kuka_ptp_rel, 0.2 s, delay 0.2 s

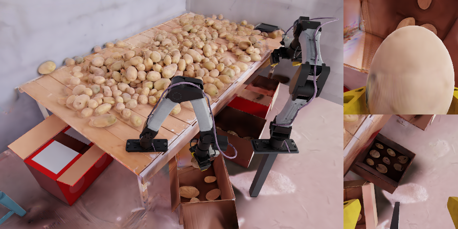R joints -14 77 97 -84 -5 -12, 269 -360 750, 44 -2 -90, -1 -100 2, 94. L joints -97 118 47 -25 -4 -31, -20 57 355, 8 10 -99, -91 -40 -11, 66. Camera -747 198 1325, 75 -1 -66, -1 -100 0

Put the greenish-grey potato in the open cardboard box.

L: PTP_REL {A1 -0.25, A2 6.49, A3 0.59, A4 6.62, A5 1.12, A6 -1.11}
L: GRIP(24.4)
